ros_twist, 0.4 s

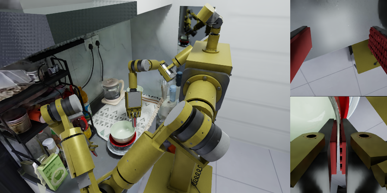R 327 129 156, -18 39 -90, -68 -71 -17, 2. L 414 431 169, -4 -22 -98, -25 -94 22, 59. Camera 9 740 830, 31 -76 -56, -93 -38 0

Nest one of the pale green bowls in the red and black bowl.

right_twist: {linear: {x: 0.000, y: 0.003, z: -0.022}, angular: {x: -0.01, y: 0.00, z: 0.00}}
right_gripper: {position: 0.000}
left_twist: {linear: {x: 0.000, y: 0.000, z: 0.000}, angular: {x: 0.00, y: 0.00, z: 0.00}}
left_gripper: {position: 0.060}
